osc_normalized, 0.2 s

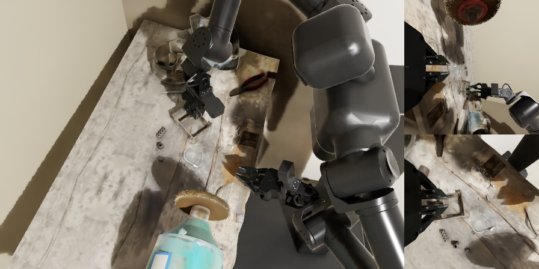R 396 -145 67, 1 0 -100, 80 60 0, 13. L 236 81 78, 89 -41 -21, -42 -91 -1, 16. Camera 309 636 1149, 5 -54 -84, -100 -8 0

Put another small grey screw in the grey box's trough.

[-0.112, 0.124, -0.009, 0.008, -0.003, -0.093, 0.75, 0.000, 0.000, 0.000, 0.000, 0.000, 0.000, 0.70]
